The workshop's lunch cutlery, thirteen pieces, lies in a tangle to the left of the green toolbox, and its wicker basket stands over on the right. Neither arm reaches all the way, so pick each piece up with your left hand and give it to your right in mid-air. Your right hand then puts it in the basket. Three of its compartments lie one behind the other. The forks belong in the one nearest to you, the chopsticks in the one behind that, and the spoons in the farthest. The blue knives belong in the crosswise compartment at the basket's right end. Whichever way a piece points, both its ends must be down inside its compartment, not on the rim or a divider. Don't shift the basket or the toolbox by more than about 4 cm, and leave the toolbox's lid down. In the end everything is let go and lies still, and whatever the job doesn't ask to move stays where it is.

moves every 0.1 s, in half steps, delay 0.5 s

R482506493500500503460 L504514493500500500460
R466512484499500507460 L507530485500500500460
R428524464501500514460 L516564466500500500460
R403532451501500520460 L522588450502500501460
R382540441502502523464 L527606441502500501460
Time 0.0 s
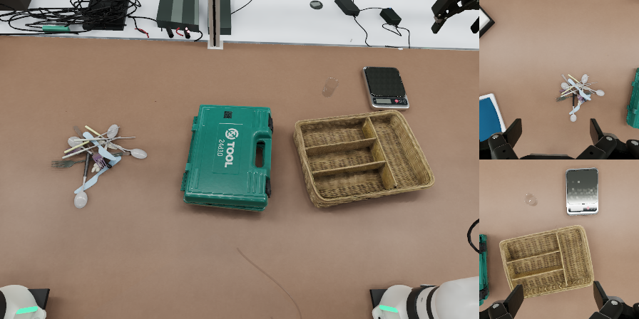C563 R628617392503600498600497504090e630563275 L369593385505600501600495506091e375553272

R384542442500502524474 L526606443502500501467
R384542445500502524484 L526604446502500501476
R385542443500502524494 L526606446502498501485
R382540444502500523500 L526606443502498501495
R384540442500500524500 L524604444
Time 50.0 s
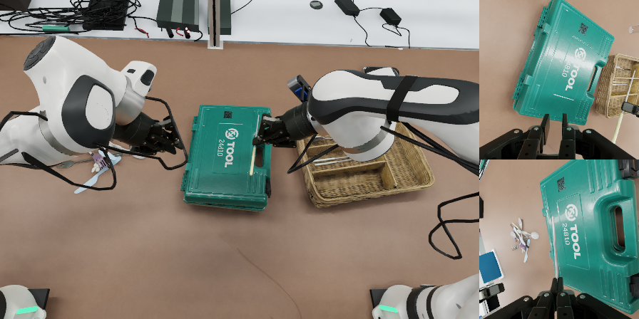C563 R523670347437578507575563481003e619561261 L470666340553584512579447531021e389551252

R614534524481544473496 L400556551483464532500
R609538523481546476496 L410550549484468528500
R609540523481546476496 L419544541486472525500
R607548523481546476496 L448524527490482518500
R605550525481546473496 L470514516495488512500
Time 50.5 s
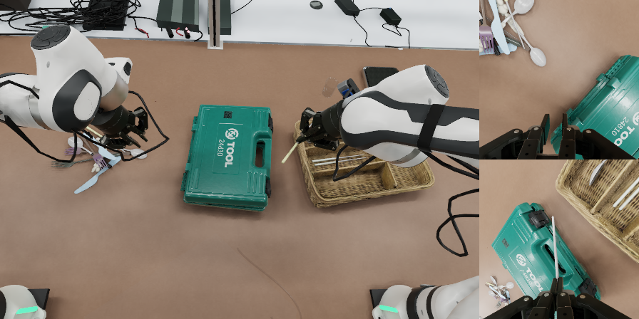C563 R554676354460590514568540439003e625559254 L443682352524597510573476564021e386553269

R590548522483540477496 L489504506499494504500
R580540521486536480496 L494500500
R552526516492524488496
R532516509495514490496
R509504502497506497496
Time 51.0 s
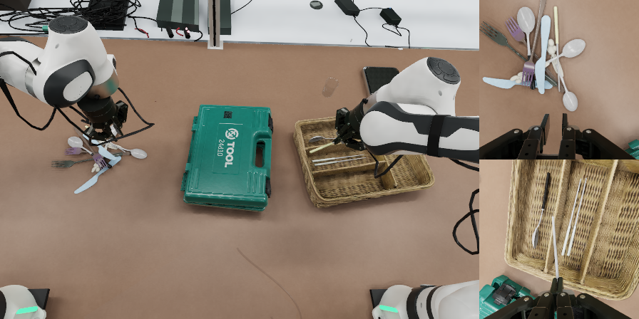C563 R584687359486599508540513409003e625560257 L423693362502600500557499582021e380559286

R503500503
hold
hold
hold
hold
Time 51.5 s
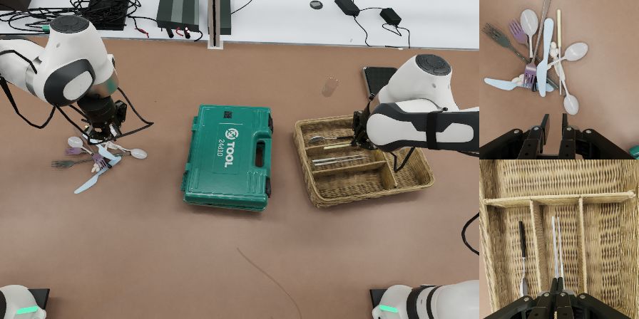C563 R599695362499600500518500402003e625561267 L422694363501600500556500583021e380559287

R499522502 L489518509
R500544500500498500496 L479538519
R500572503 L467574532
R502584501 L466596537
R502572504 L478596526
R500558503 L491586516
R500530503 L499554507
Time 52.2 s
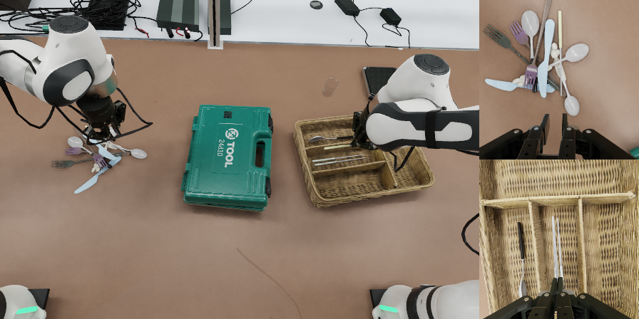C563 R599698363499600499519499402003e625562269 L421695363500600500556500583021e379560289

R499518502 L500534506
R500506503 L499512504
L500506503
L500504503
L500504503
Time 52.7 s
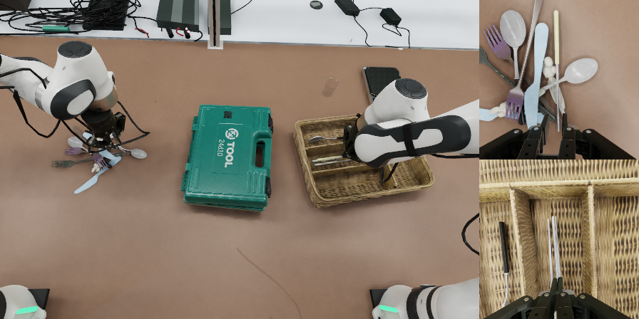C563 R599715363499600499519499402003e624567283 L415717368501600499556500583021e377570303

L500504503
L500504503
hold
hold
hold
hold
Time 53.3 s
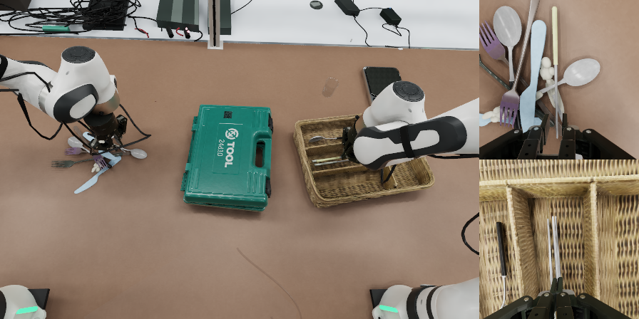C563 R599717363499600500519500402003e624567285 L414719368501600500556500583021e377572305

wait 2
R500504500 L500504500
R500508500 L500510500
R500508500 L500512500
R500506500 L500510500
R500504500 L500506500
R500504500 L500504500
R500504500 L502506501
R500502500 L499506502
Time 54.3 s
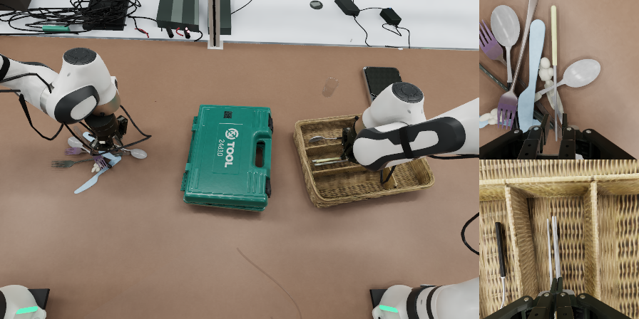C563 R599718363499600500519500402003e624568286 L414721369500600500556500583021e377573306

hold
hold
hold
hold
R500500500500500500514 L500498500500500500479
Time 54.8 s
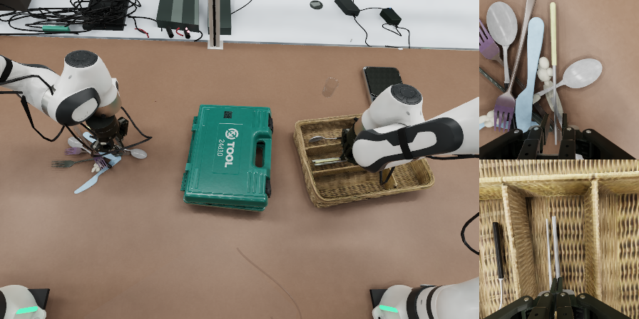C563 R599719363499600500519500402003e624568286 L414723369500600500556500583021e378574307

R500500500500500500510 L500498500500500500479
R500500500500500500510 L500498500500500500483
R502500501 L500500500499500502492
R500482500 L501480498
R499464502 L501462498
R498416499 L500414497
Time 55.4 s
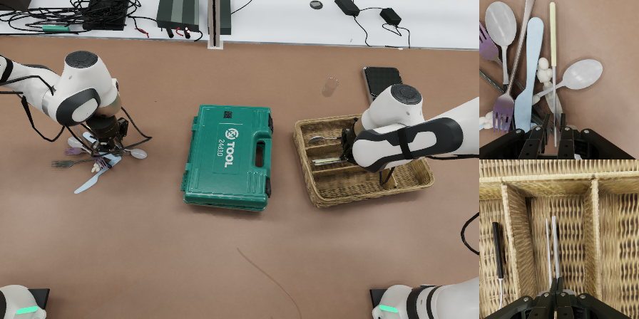C563 R599719363499600500519500402009e624568286 L414723369500600500556500583013e378575307

R500384494 L498384496
R495364493506482508500 L504362493505512491498
R489368491513464516500 L513364488510522482498
R465384483516458524500 L542386467512526476498
R444390476516456524500 L568402458514528475498
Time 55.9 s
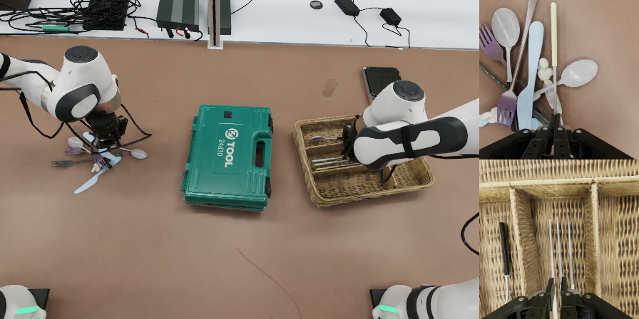C563 R599714363499600500519501402013e624566281 L415717369500600500556500583003e378571303

R405412469516454524500 L606436441514528475498
R392436463514456523500 L612462438515528476498
R379462459516456524500 L619484436517528475498
R378472461518456526500 L620486437517528475498
R378476461518456526500 L617486437515528476498
